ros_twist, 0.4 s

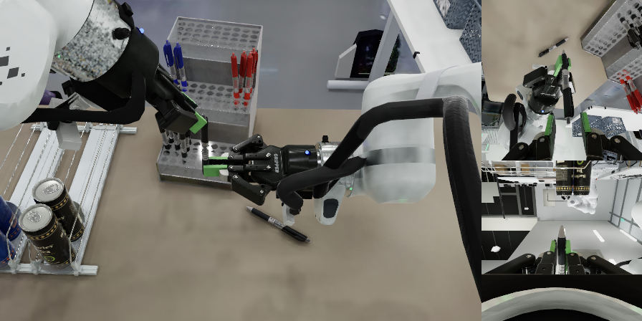R 428 40 206, 0 100 0, -100 0 0, 10. L 420 61 328, 25 -51 -82, 90 43 0, 34. Camera 8 5 719, 65 -2 -76, 0 -100 2

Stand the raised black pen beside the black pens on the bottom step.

right_twist: {linear: {x: 0.000, y: 0.000, z: 0.000}, angular: {x: 0.00, y: 0.00, z: 0.00}}
right_gripper: {position: 0.000}
left_twist: {linear: {x: 0.016, y: -0.030, z: -0.048}, angular: {x: 0.04, y: -0.01, z: 0.01}}
left_gripper: {position: 0.000}
